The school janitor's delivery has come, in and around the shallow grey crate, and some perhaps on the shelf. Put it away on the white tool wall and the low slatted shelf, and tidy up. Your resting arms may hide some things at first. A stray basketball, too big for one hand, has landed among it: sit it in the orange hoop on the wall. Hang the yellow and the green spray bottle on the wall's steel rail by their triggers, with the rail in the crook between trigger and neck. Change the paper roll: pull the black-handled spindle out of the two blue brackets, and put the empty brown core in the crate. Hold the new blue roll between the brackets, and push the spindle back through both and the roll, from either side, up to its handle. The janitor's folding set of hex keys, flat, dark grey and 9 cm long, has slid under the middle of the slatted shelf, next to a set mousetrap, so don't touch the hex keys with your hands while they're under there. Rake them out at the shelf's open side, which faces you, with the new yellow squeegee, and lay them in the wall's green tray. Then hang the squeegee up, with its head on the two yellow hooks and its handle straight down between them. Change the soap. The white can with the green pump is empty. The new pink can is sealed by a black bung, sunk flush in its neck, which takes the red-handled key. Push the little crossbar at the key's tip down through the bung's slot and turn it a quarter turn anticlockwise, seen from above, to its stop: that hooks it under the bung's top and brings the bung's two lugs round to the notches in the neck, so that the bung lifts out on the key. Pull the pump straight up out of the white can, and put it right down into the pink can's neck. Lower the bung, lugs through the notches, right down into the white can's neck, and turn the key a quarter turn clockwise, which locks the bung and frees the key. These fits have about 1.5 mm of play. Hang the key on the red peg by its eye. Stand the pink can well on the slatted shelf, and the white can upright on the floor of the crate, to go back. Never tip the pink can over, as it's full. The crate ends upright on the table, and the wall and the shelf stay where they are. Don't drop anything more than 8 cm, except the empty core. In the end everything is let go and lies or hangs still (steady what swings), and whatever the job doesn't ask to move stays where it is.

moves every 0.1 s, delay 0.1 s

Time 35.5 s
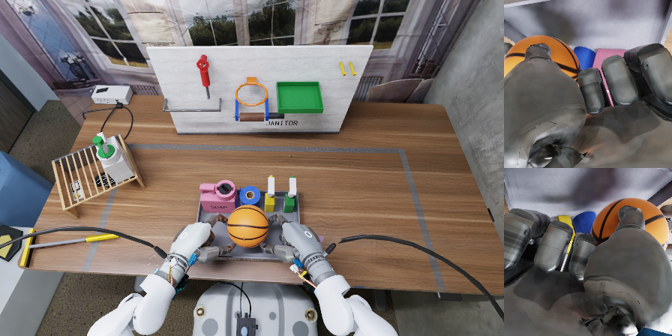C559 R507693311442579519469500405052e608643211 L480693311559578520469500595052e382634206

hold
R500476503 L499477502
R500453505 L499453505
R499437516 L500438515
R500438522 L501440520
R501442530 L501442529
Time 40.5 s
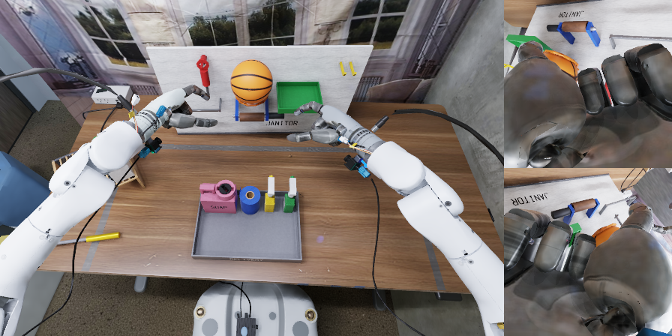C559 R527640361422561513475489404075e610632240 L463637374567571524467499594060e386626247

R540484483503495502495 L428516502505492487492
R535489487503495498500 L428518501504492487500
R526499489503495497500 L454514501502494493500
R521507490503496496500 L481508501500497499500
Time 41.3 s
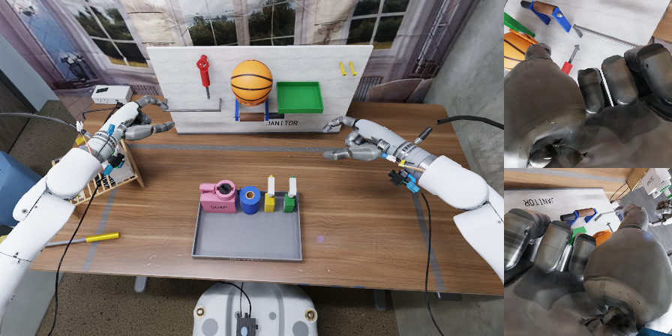C559 R544644350425566508489499401064e616629226 L439643376574557535457500591051e383629235

R493570485499497497500 L499499500
R491571485499498497500
R488570485499498498500
R487570486499498498500
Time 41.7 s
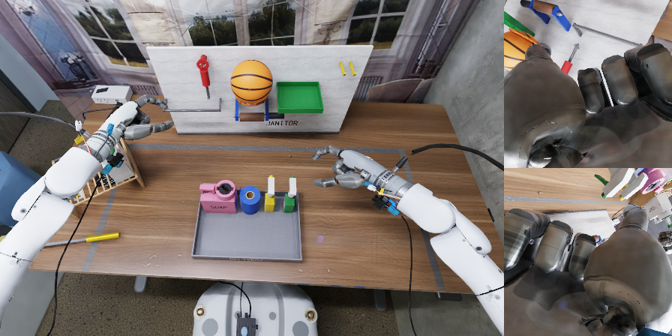C559 R540671345428569505493500400064e612636224 L439642376574558535458500591051e383629235

R486570487
R486569487500499498500
R493542492
R499515497
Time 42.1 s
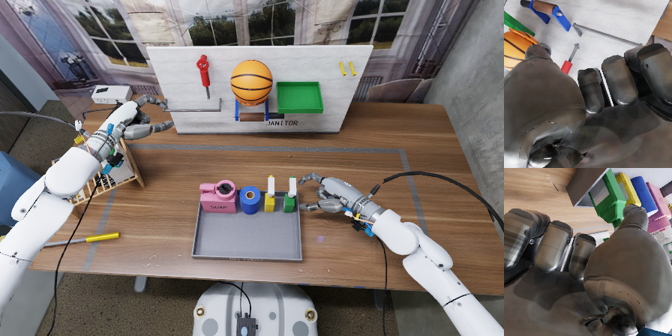C559 R535694340429571504495500400064e607643223 L439642376574558535458500591051e383629235

R503498503
R502499501
hold
hold
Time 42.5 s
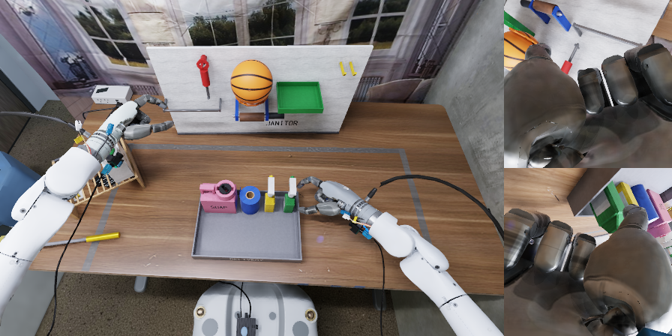C559 R534695340430571504495500400064e605645224 L439642376574558535458500591051e383629235

R493509501
R484518501
R478522499
R481520499499499500500
R490511500
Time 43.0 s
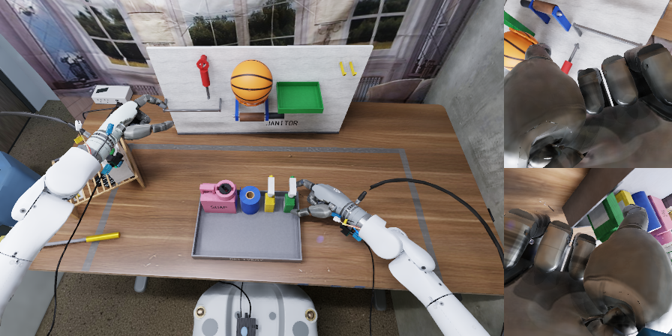C559 R529702341430571504495500400064e602647225 L439642376574558535458500591051e383629235

R497503501
R500500501500500500460
R499500500500500500460
R499501500500500500466
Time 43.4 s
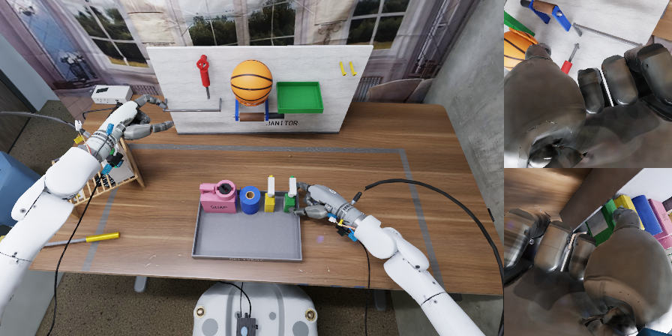C559 R527703341430571504495500400036e601648226 L439642376574558535458500591051e383629235

R499501500500500500467
R499501499500500500467
R499501499500500500467
R500493499
R500486499
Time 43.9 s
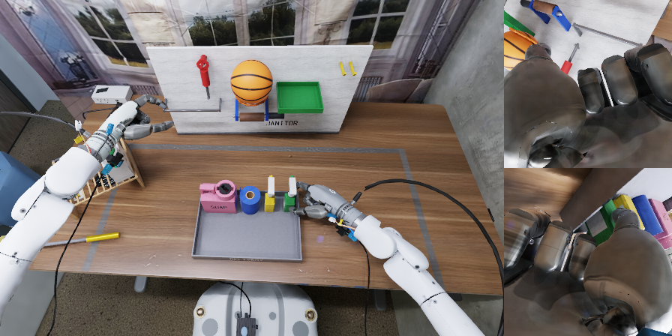C559 R527703341430571504495500400036e601648226 L439642376574558535458500591051e383629235

R500479501
R499477502
R499486500
R500494500
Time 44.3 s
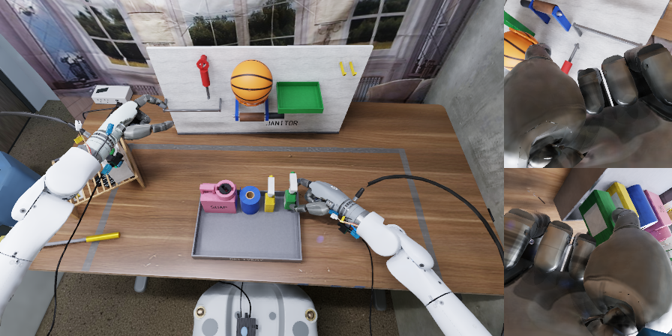C559 R527696341430571504495500400036e603647225 L439642376574558535458500591051e383629235

hold
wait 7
R506487503501509500490
R512474507502518501490
R514475505502519501490
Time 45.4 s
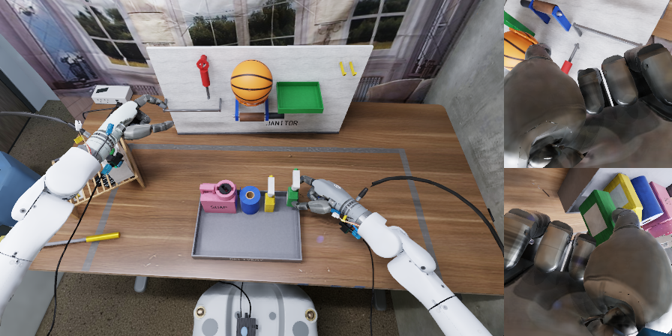C559 R530693343431571511485501401036e604646222 L439642376574558535458500591051e383629235

R514484504502517501490
R522496505502519501490
R527503506501522501490
R535514505500526501490
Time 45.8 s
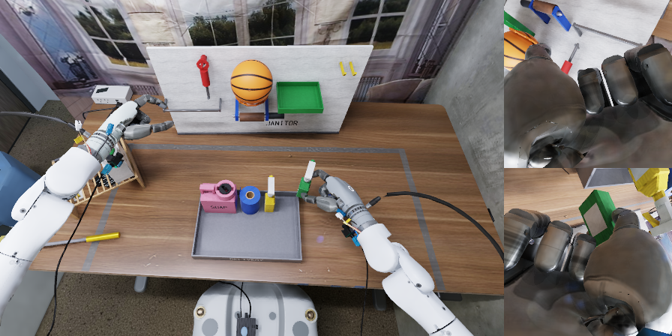C559 R540689346437570535454503411036e602649211 L439642376574558535458500591051e383629235

R540519505500529502490
R539520501498530502490
R536517498497530501490
R522508496497524501490
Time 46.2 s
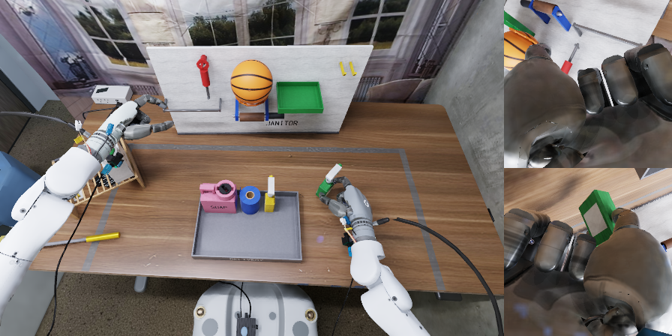C559 R558696347457570557421501439036e592657205 L439642376574558535458500591051e383629235

R511503495497518501490
R503505499500510500490
R500514501501503500490
R500522499
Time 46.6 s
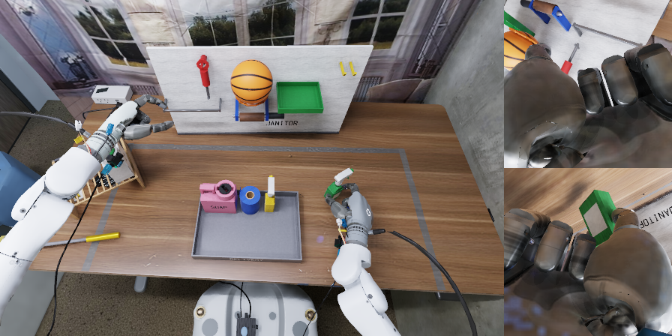C559 R560698346466570563412500453036e583662204 L439642376574558535458500591051e383629235

R501521499
R499512499
R500505499
hold
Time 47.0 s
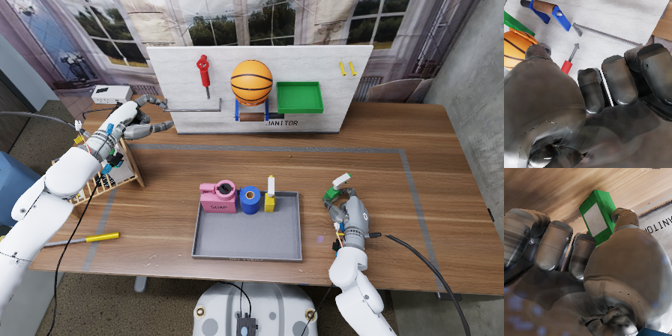C559 R561704346466570562412499453036e582662204 L439642376574558535458500591051e383629235

hold
R499501500500500500530 L527503496499498506500
R499501500500500500530 L554506491497495513500
R505489490500500500523 L575501484498498513500
R510478481 L578496483499499511500
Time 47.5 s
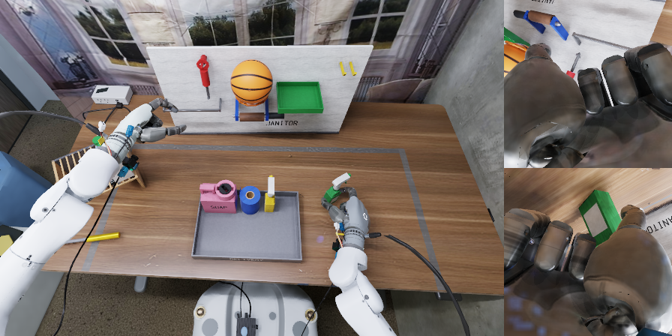C559 R561704345466570562412499453058e582661203 L450645374564567537452497588051e384630238

R515469479500499502500 L577497483498499509494
R515465482501497505500 L578497482498500507494
R518456489504495508494 L578498482499502505500
R520450493506494510494 L578500481500502504500
